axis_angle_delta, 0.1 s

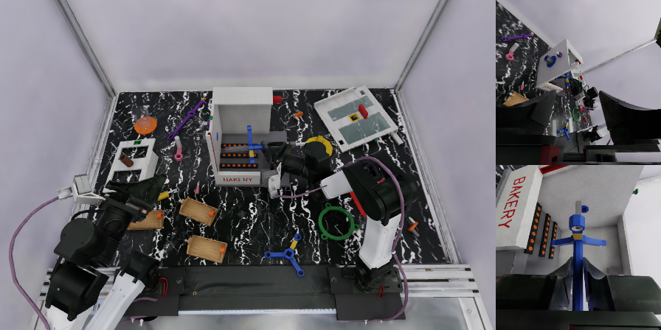R 381 -30 130, 42 90 -12, 24 2 97, 18. L 153 237 322, 96 -27 0, -15 -52 84, 86. Camera -183 11 959, 52 1 -86, 0 -100 -1

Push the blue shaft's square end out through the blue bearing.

right position: 3.1 -0.1 1.4; rotation: 0.08 -0.92 -0.38 12.0; gripper: 0.0
left position: 0.0 0.0 0.0
